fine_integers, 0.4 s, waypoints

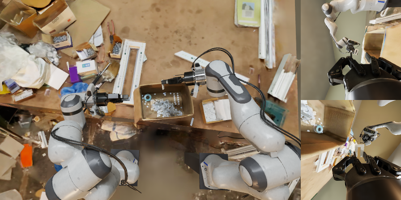R 473 73 353, -8 95 -30, -37 25 89, 34. L 374 270 356, 10 -99 1, 2 -1 -100, 56. Camera 174 135 1285, 20 1 -98, 4 -100 0
47322,7294,35333,-5308,23536,17558,3418,37398,26959,35560,-854,21448,-21735,5595

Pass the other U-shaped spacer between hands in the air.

43299,15428,35043,-2481,23191,20708,0,37599,26868,35075,-1061,21792,-21908,5634
